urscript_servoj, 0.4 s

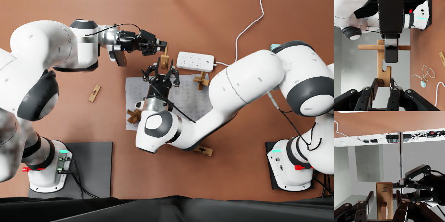R joints 51 35 42 -109 -100 67 -43, 314 21 304, 98 -20 -1, 20 98 0, 48. L joints 87 -23 -116 -134 -119 84 -131, 372 28 317, -18 -98 2, -1 -1 -100, 27. Camera -165 29 1102, 33 -1 -94, -1 -100 1
servoj([0.8897, 0.6157, 0.7267, -1.8945, -1.7422, 1.1770, -0.7510]) # right
rq_move(117) # right
servoj([1.5216, -0.3942, -2.0166, -2.3440, -2.0765, 1.4578, -2.2883]) # left
rq_move(177) # left

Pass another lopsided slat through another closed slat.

servoj([0.8891, 0.6001, 0.7320, -1.9044, -1.7490, 1.1826, -0.7589]) # right
rq_move(115) # right
servoj([1.5178, -0.3962, -2.0166, -2.3426, -2.0772, 1.4795, -2.2707]) # left
rq_move(255) # left
